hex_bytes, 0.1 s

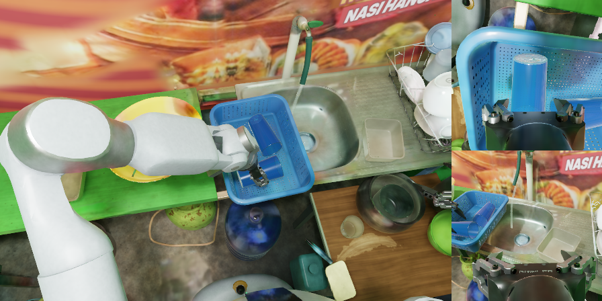R 496 697 273, -41 60 69, 86 0 51, 102. L 109 868 353, 35 91 20, -36 -7 93, 81. Camera 1034, 0 90 43, 100 0 0

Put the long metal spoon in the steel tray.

8008008008008008000007D384C6A77EF7F77FC3B5
